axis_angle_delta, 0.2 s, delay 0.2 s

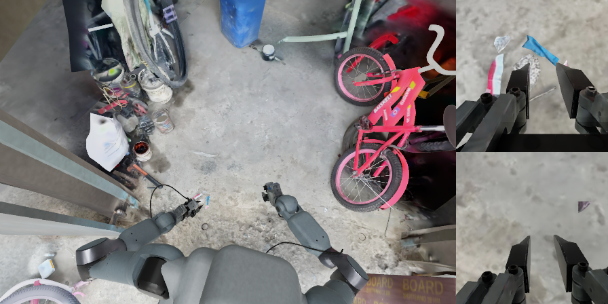R 453 -67 82, 33 29 -90, 59 -81 -4, 24. L 294 273 50, 56 -37 -74, -59 -81 -4, 25. Camera 101 54 1454, 36 10 -93, 27 -96 0

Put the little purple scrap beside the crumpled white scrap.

right position: 2.9 -0.7 -0.7; rotation: -0.13 0.07 -0.99 13.4; gripper: 2.5
left position: 2.1 4.0 3.5; rotation: -0.05 0.01 1.00 18.2; gripper: 6.4
